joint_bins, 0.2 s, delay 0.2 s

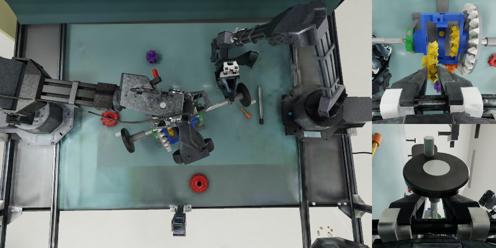R joints -38 43 15 53 116 114, 40 -172 92, -99 -12 9, 9 1 100, 23. L joints -8 23 -24 10 90 60, -30 -5 205, 15 -3 -99, -35 93 -9, 13. Camera -161 -10 797, 16 -2 -99, -2 -100 2

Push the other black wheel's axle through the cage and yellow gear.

128 128 130 128 127 128 81 128 129 137 128 117 127 0
